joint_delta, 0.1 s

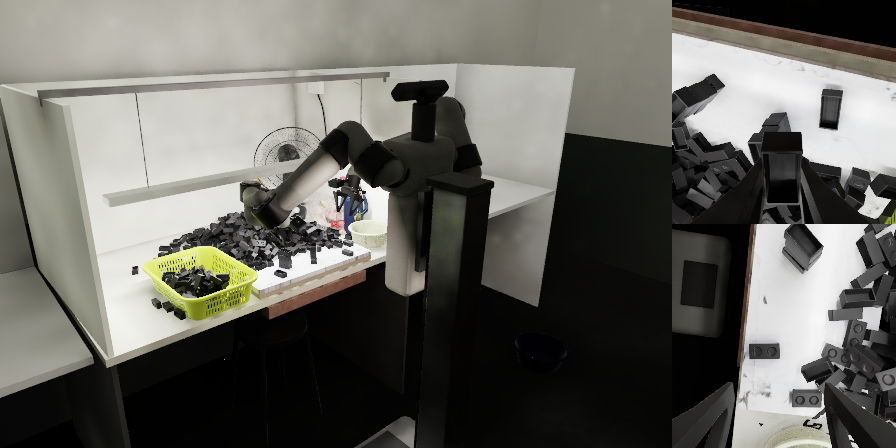R joints -61 51 -67 -91 12 13 -62, 468 -158 167, -3 36 -93, 99 13 2, 57. L joints -29 43 -30 -97 -43 -55 -69, 450 120 126, 4 -29 -96, -16 94 -29, 21. Camera -848 990 753, 72 -60 -34, -64 -77 0

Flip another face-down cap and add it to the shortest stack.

R497491494511482510495501 L496496493504490505487495
